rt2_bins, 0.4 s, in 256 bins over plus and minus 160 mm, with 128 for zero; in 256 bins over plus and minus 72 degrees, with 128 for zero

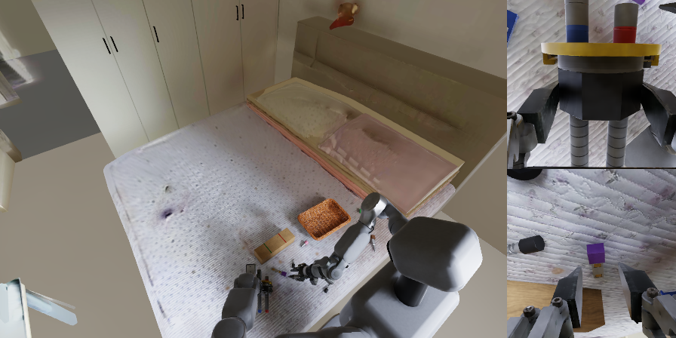R 394 16 53, 52 29 -80, -49 87 0, 35. L 386 217 168, 9 -35 -93, -61 -76 23, 64. Camera 41 520 1495, 56 -40 -73, -58 -81 0

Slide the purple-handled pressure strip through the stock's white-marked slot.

0 136 131 112 128 128 128 151 128 128 128 128 128 128 126
